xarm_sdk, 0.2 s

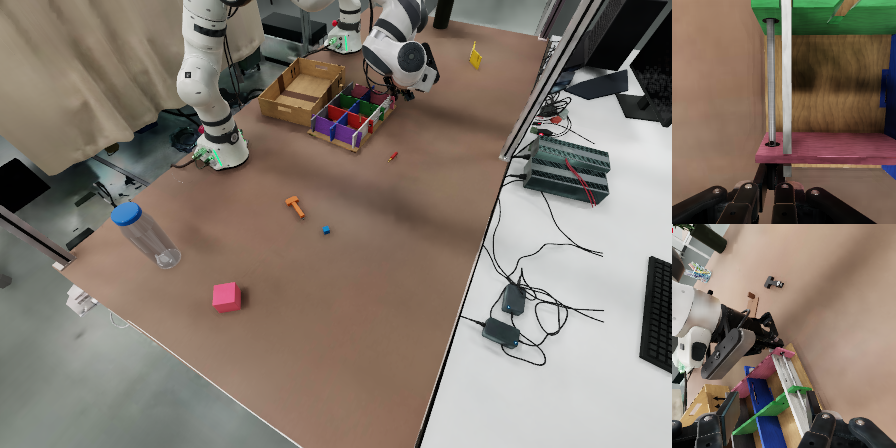R 543 -124 256, -25 72 -64, 65 -36 -66, 60. L 453 103 62, 0 0 -100, -100 7 0, 11. Camera 852 -1152 858, -30 50 -81, 88 48 -2
right.set_servo_cartesian([542.7, -123.9, 256.0, -134.1, -22.4, 39.6])
right.set_gripper_position(577)
left.set_servo_cartesian([453.2, 102.9, 62.1, 180.0, 0.0, -93.8])
left.set_gripper_position(110)

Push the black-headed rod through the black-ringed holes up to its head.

right.set_servo_cartesian([542.6, -123.8, 256.1, -134.1, -22.4, 39.6])
right.set_gripper_position(579)
left.set_servo_cartesian([453.0, 102.7, 62.1, 179.9, 0.0, -93.8])
left.set_gripper_position(240)
